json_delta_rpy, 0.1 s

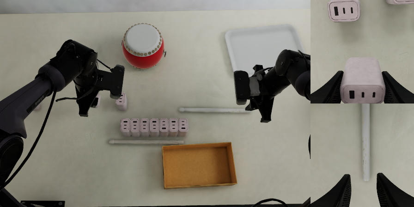R 347 -267 92, 0 17 -99, 100 4 0, 29. L 332 189 119, 2 6 -100, -100 2 -2, 43. Camera 17 -13 858, 38 3 -93, 5 -100 -1

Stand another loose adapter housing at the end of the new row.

{"right": {"grip": 0.30}, "left": {"position": {"x": 6.8, "y": -21.3, "z": -2.1}, "rotation": {"roll": -0.6, "pitch": -0.9, "yaw": 0.5}, "grip": 0.33}}
